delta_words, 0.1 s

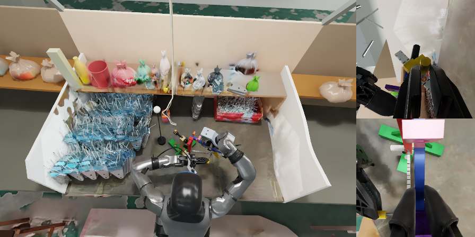R 155 878 426, -43 88 23, 45 -1 89, 10. L 153 919 355, 99 11 5, -11 99 4, 10. Camera 1120, 0 83 56, 100 -1 0

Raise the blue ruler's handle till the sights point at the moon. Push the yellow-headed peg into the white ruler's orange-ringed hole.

R right 0 close 10 L away 1 tipaway 0 close 10
